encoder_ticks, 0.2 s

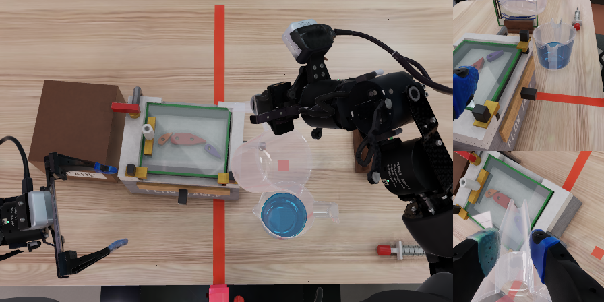R joints 28 38 -24 107 71 -14 -74, 312 -63 248, 32 59 -74, 41 -79 -45, 21. L joints -17 -68 68 79 -8 -29 -68, 182 135 194, 18 -98 -10, -98 -17 -9, 94. Camera 44 -13 896, 29 0 -96, -1 -100 0
2368,2485,1772,3271,2856,1886,1201,21,1853,1270,2820,2942,1960,1715,1274,94

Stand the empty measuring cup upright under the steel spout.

2388,2502,1772,3229,2828,1857,1188,11,1853,1270,2820,2942,1960,1715,1274,95
